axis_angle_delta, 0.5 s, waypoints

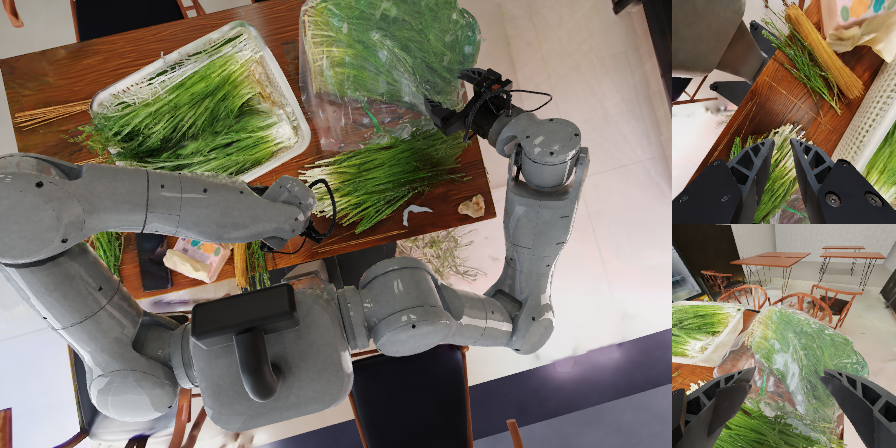R 358 -403 268, 75 31 -58, 39 -92 1, 79. L 181 -51 166, 0 1 -100, 79 61 0, 18. Camera 131 -125 1019, 2 -1 -100, -23 -97 0

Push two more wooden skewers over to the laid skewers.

left position: -8.1 -9.6 -10.3; rotation: -0.02 0.00 -1.00 35.4; gripper: 1.9
